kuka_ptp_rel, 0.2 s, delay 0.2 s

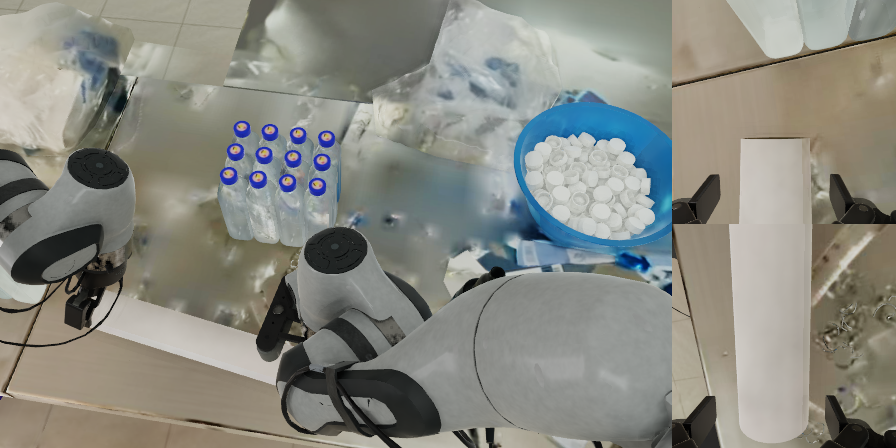R joints 32 13 15 -138 2 146 -35, 310 -26 60, -11 0 -99, 98 -18 -11, 90. L joints 42 8 -50 -149 33 138 -115, 384 368 60, -13 29 -95, 97 -18 -19, 90. Camera 55 -62 985, 49 6 -87, 12 -99 0

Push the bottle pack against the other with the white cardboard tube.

R: PTP_REL {A1 0.05, A2 0.86, A3 -0.03, A4 0.01, A5 -0.39, A6 0.83, A7 0.32}
L: PTP_REL {A1 -0.31, A2 1.17, A3 0.93, A4 0.08, A5 1.83, A6 0.38, A7 -1.17}
